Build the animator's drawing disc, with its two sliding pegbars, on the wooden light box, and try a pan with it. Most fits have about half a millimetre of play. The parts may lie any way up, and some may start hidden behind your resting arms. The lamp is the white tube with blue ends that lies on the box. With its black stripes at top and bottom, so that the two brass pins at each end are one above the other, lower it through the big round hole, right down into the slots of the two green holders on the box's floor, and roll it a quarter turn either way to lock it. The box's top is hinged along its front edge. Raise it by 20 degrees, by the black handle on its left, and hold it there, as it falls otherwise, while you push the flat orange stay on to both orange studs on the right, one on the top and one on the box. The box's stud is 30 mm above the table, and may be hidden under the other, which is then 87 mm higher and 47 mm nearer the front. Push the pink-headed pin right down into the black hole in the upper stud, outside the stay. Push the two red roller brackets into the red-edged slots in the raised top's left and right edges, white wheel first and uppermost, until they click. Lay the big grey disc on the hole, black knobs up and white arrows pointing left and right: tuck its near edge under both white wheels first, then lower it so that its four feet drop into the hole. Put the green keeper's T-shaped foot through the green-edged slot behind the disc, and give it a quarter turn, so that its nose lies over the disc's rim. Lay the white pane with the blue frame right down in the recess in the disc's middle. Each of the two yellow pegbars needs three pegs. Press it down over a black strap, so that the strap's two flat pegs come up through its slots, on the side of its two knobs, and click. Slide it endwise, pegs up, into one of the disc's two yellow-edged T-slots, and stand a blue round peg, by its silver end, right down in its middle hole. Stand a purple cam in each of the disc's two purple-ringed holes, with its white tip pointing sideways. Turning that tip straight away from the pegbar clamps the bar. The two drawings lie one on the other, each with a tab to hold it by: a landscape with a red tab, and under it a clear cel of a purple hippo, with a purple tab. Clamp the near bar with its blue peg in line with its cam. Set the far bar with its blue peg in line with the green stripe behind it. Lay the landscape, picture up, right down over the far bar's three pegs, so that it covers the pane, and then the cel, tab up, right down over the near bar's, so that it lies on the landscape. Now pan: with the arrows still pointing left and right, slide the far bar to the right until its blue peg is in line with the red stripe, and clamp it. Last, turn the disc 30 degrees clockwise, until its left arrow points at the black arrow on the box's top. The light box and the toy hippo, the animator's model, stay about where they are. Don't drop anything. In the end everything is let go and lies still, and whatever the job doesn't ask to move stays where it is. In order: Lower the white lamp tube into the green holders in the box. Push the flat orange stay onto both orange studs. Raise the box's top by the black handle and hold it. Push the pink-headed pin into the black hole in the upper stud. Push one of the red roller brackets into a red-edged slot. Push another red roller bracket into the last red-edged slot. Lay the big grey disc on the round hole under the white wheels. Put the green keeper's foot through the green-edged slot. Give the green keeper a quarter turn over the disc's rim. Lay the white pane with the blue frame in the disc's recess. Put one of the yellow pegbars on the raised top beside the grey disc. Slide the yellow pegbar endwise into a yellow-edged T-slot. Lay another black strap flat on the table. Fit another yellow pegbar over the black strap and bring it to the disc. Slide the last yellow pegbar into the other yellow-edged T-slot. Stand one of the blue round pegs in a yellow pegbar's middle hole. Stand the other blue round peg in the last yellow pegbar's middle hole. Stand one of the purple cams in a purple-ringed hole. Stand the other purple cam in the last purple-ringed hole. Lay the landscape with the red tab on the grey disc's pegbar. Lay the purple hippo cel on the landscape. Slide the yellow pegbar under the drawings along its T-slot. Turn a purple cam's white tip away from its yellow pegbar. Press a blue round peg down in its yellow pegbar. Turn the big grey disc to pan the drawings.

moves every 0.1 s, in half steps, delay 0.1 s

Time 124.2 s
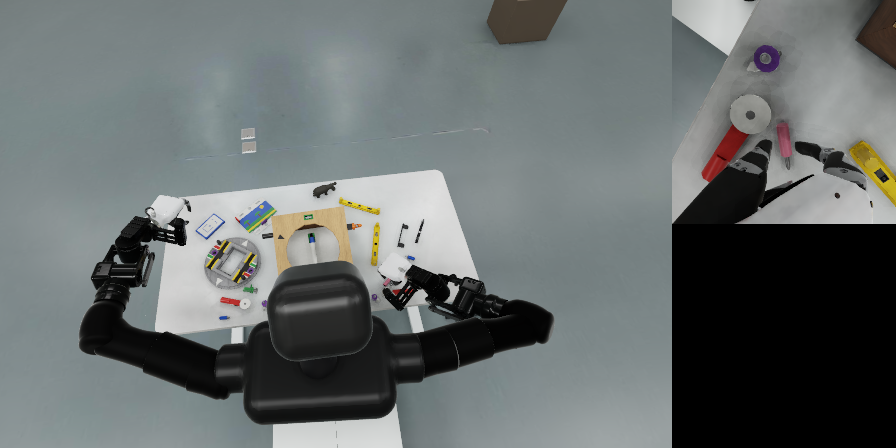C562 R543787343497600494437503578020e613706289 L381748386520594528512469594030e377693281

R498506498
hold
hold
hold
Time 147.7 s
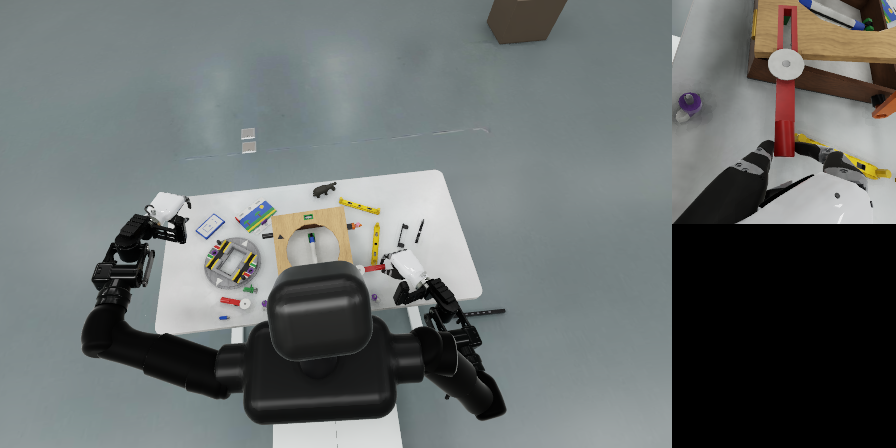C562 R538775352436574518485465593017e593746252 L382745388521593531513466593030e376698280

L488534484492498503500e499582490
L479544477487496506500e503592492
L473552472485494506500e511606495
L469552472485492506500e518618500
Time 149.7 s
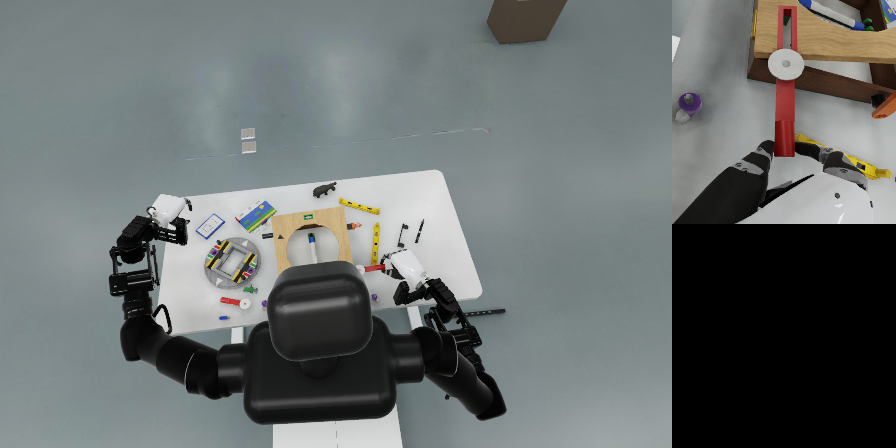C562 R538775352435574518485465593017e593746252 L382748386519594529513468594030e381727282

L494502497
hold
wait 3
L509514477497500494506
L520528452493500489506
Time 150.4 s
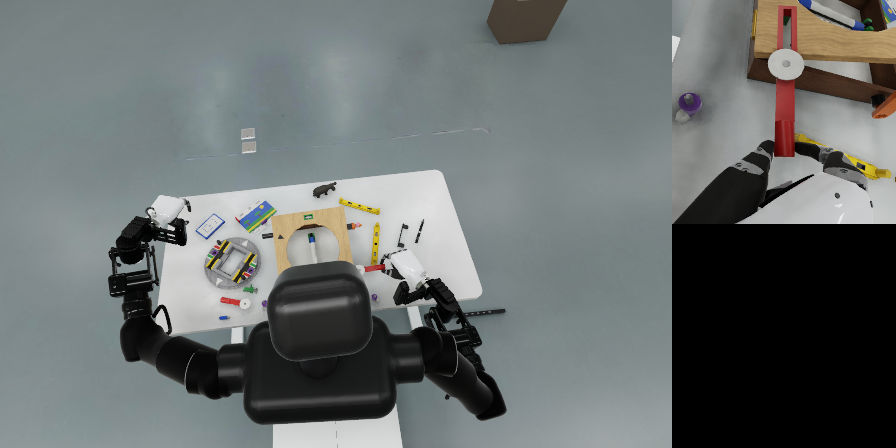C562 R538775352435574518485465593017e593746252 L381749385520594528512469594030e381728281

L524538441490500487500
L524538439490502487500e484494439
L522536442491502489500e483486441
L514538439489500493500
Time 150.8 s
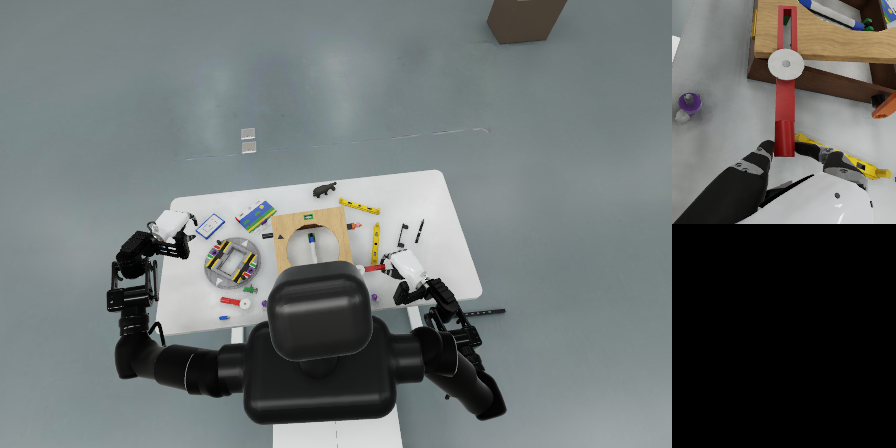C562 R538775352435574518485465593017e593746252 L387755374530593523510473596030e379729271

L520536440491500489500
L522536442492502487500
L524538443490502487500
L526536441490502487500
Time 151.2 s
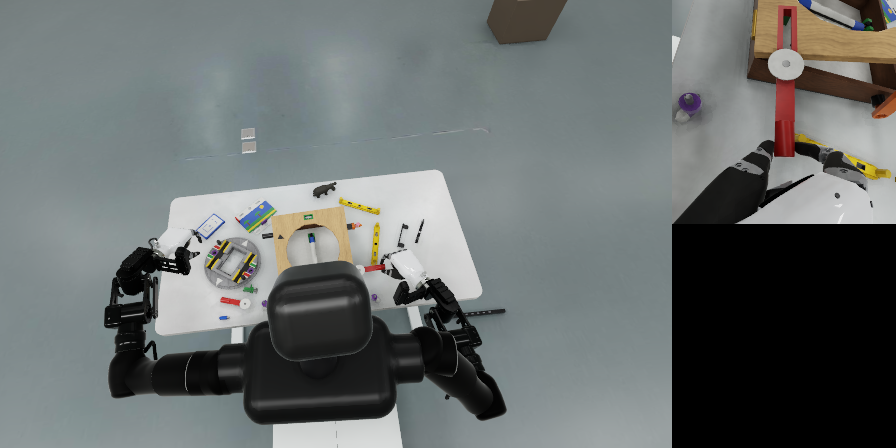C562 R538775352435574518485465593017e593746252 L390762362538591517509479597030e378730261

L526536443492500487500
L526538441492500485500
L528538439492502485500e508498453
L526536443492502487500e506492456
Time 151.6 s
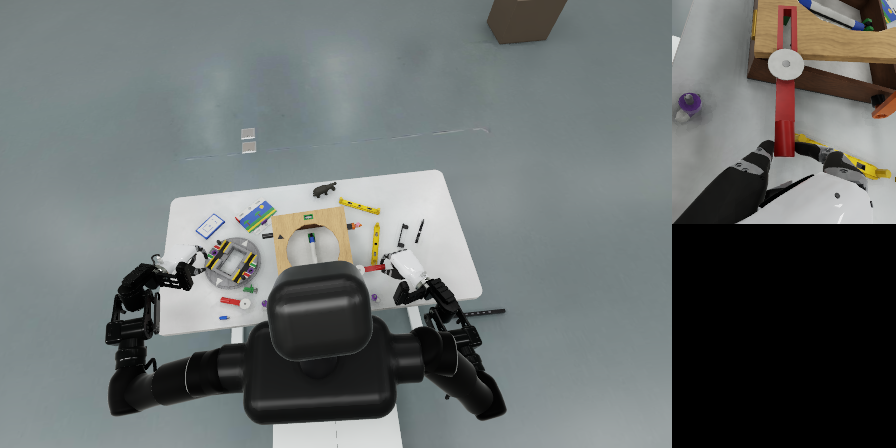C562 R538775352435574518485465593017e593746252 L395768351547588511508483598030e380732252

L524536443490502487500
L526534441490500485500
L526534443492500487500
L525532449494500487500
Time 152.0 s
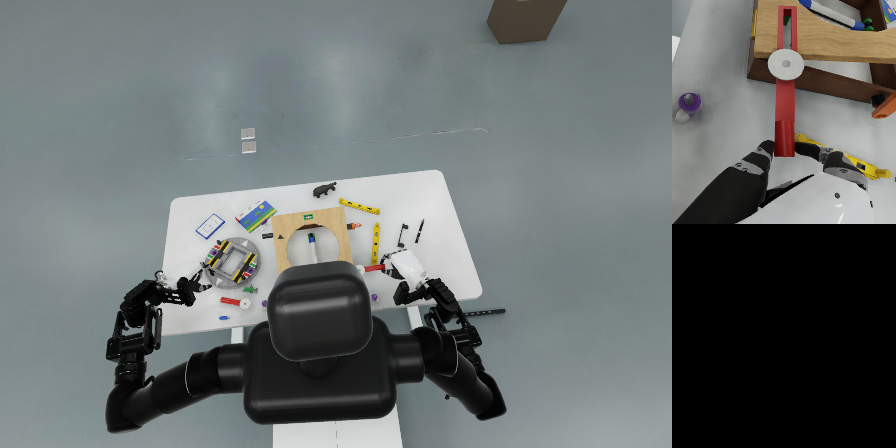C562 R538775352435574518485465593017e593746252 L400775339555583505507489599030e382731243

L520526454493500489500
L517522462495500491500e503484478
L516516472497500492500e498480484
L509516477495502495500
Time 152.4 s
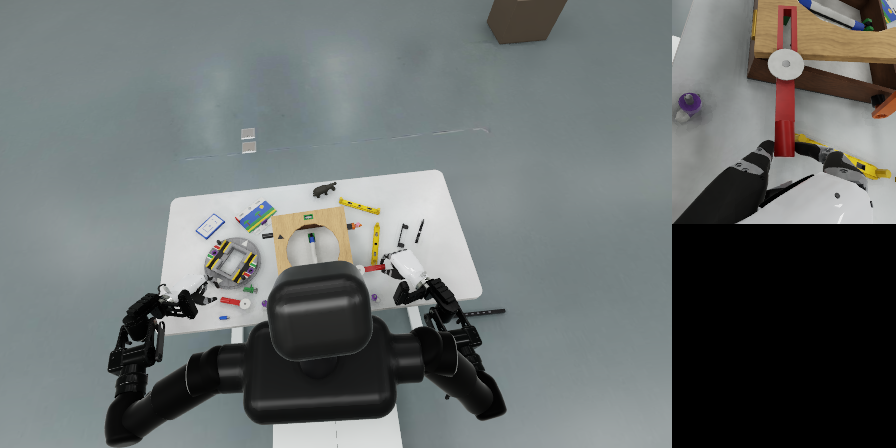C562 R538775352435574518485465593017e593746252 L404780331561579502507493600030e384730237

L507514489
L506516499
L506516501
L506514503
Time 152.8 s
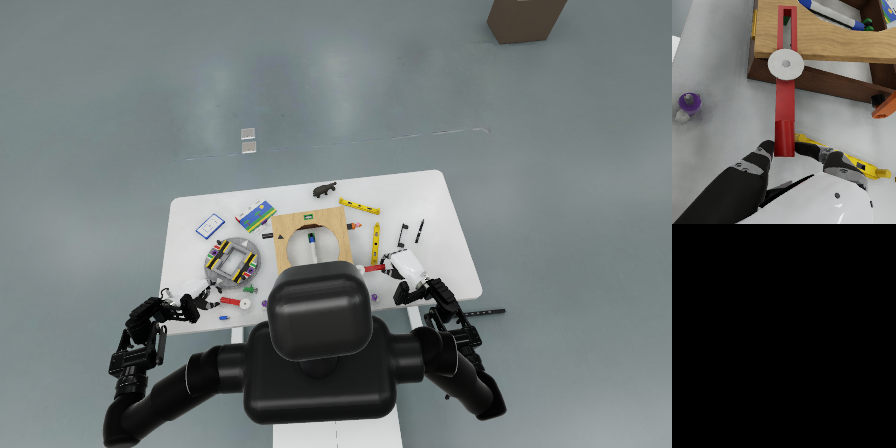C562 R538775352435574518485465593017e593746252 L405783328562578499508495600030e384729237

L506514503e496492503
L506514503e494490503
L502512498
L500506500
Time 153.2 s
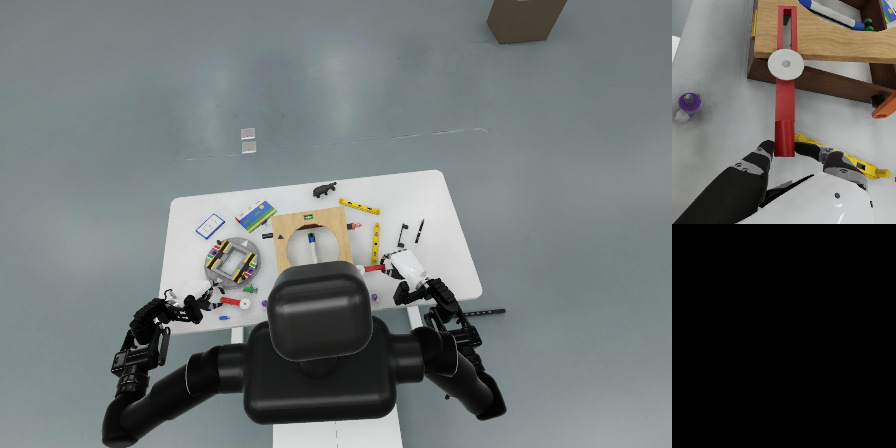C562 R538775352435574518485465593017e593746252 L406786328562578500508494600030e383729237

hold
hold
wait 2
L502504500
L504506501
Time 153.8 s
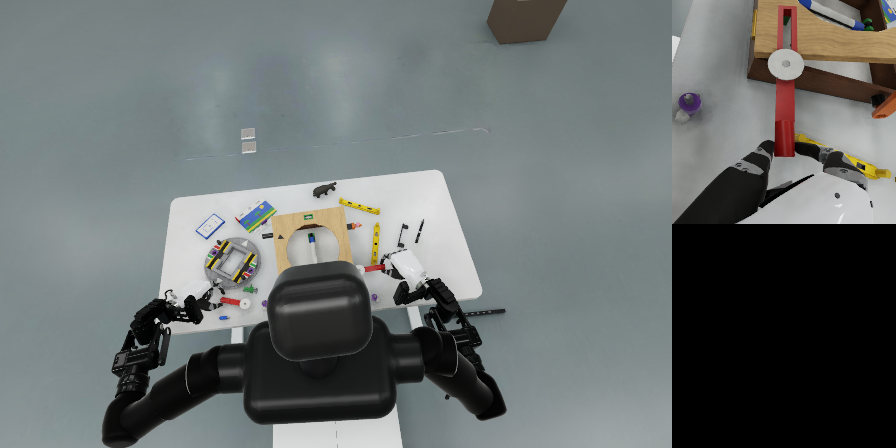C562 R538775352435574518485465593017e593746252 L406787328562578500508494600030e383729237

L504508499
L504508499
L504508501
L504506501e494490503
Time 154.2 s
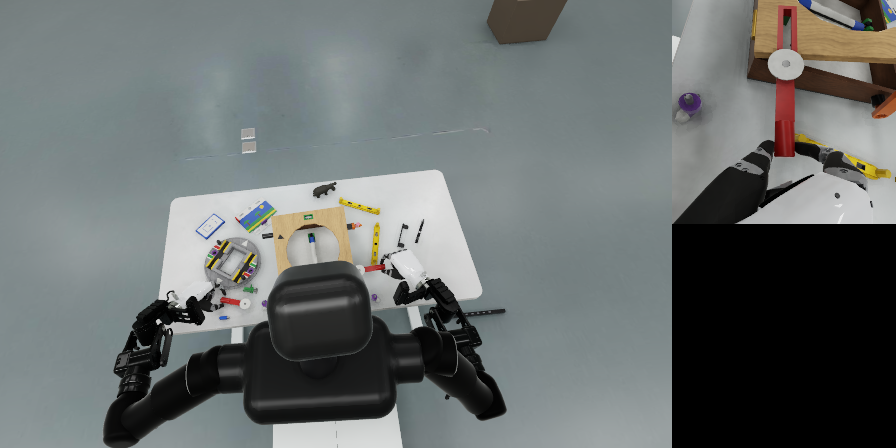C562 R538775352435574518485465593017e593746252 L407788328562578500508494600030e384729237

L502504500e494488503
L500504498
hold
hold
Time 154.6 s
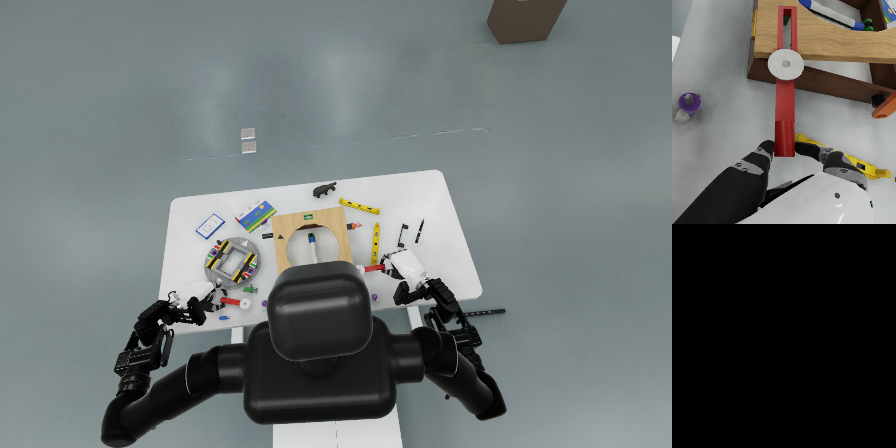C562 R538775352435574518485465593017e593746252 L408789328562578500508494600030e383728238

hold
hold
L500500500500500500468
L500500500500500500468
L500500500500500500487
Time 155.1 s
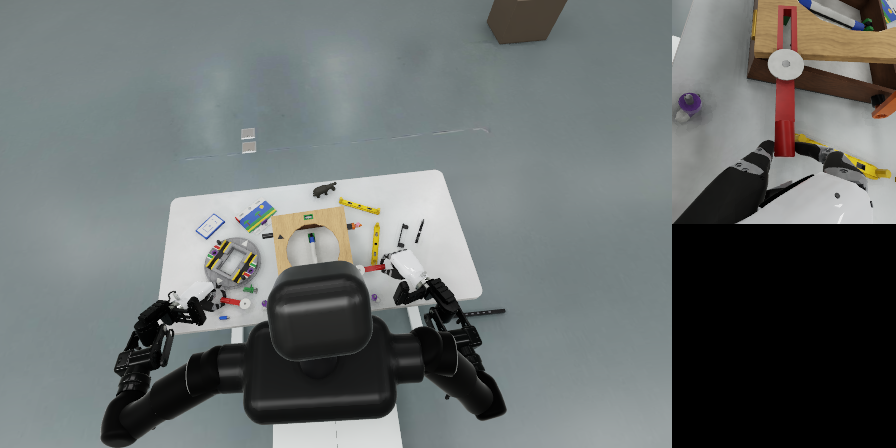C562 R538775352435574518485465593017e593746252 L408789328562578500507494600017e383728238

L500500500500500500487
L500500500500500500487
L500486500
L500470500
L500464498
L500464498
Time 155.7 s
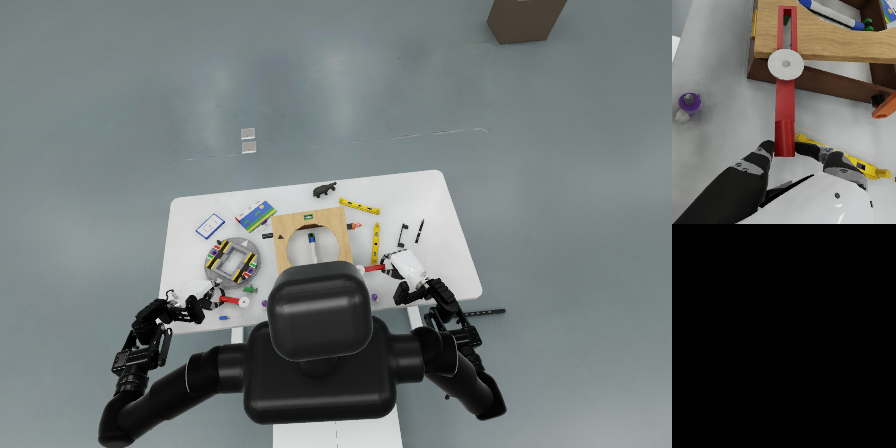C562 R538775352435574518485465593017e593746252 L407785329562578500507494600017e382727237

L502480498
L502494498
hold
hold
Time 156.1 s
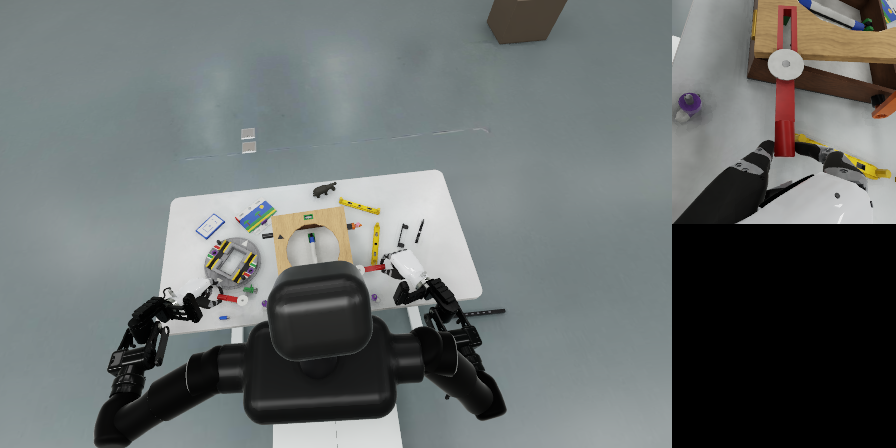C562 R538775352435574518485465593017e593746252 L407782329562578500507494600017e382725236

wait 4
L516486504508494499490
L529472508514488498490
L545472510521480495490
L553478513527476495490
L561482512527476493490
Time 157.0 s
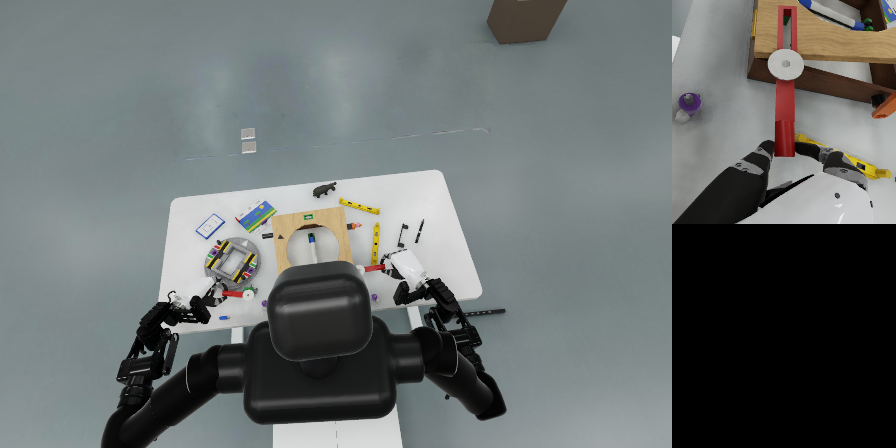C562 R538775352435574518485465593017e593746252 L414777331562577516497482598017e388728230

L559482512527476493490
L537488507517486494490
L531488506513488494490
L531488510516486498490
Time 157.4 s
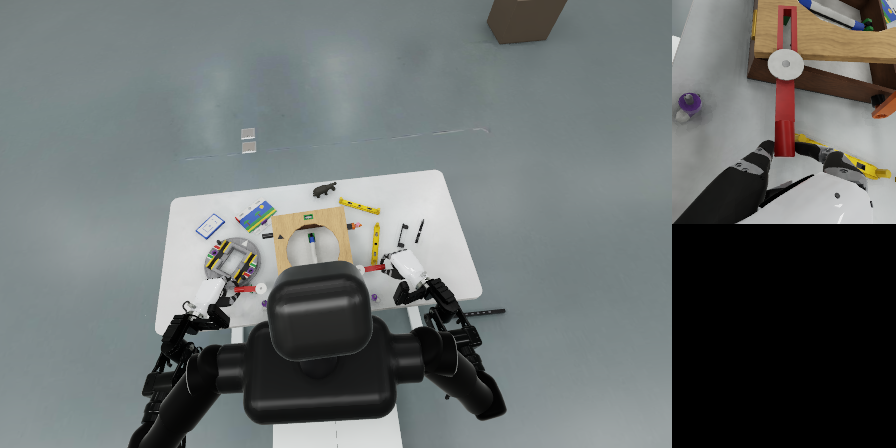C562 R538775352435574518485465593017e593746252 L423773333560571536484467593017e398735222

L535488509515486496490
L523492507511490495490
L518500504504494499490
L514510504500494502490
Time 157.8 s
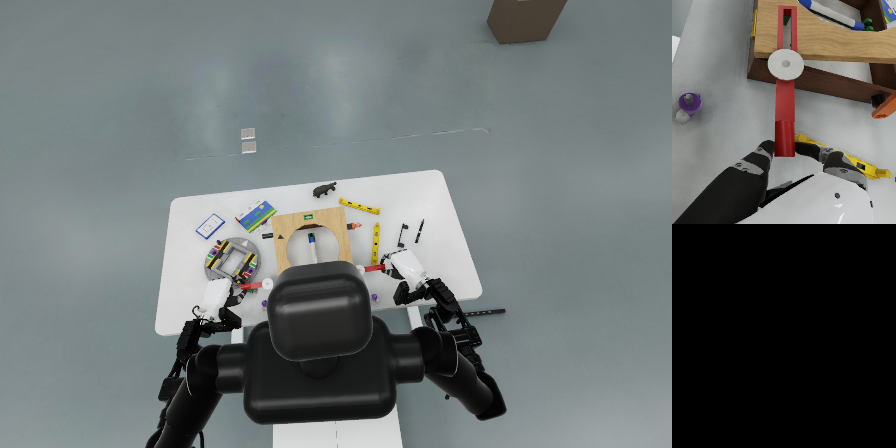C562 R538775352435574518485465593017e593746252 L428772334558567546476460588017e405739220

L514508504
L512506504500496500490
L510508503498494502490
L512508504
